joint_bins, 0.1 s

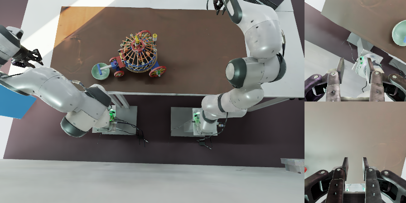R joints -9 -2 13 -90 -3 88 4, 543 -371 375, -1 -4 -100, 1 -100 4, 28. L joints 47 -46 3 -129 1 85 23, 168 651 368, 1 0 -100, 51 -86 1, 41. Camera -219 11 1142, 25 1 -97, 3 -100 0

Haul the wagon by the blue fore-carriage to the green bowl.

done
